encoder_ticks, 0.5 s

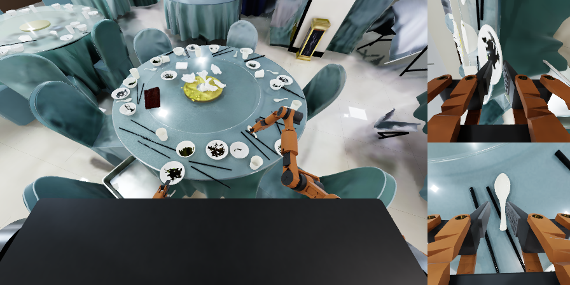R joints 136 -96 -67 -51 -9 75 -34, 644 -272 43, 35 13 -93, 33 -94 0, 28. L joints -34 -111 109 -113 57 7 63, 293 242 30, 84 -8 -54, -54 4 -84, 19. Torso joints 27. Base. Camera 58 -1 823, 54 -1 -84, 0 -100 1
3596,951,1288,1470,1950,2898,1660,28,1657,781,3293,762,2693,2125,2762,19,27,0,0,2048

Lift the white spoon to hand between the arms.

3595,957,1281,1482,1958,2888,1662,0,1657,788,3298,761,2689,2138,2766,0,27,0,0,2048
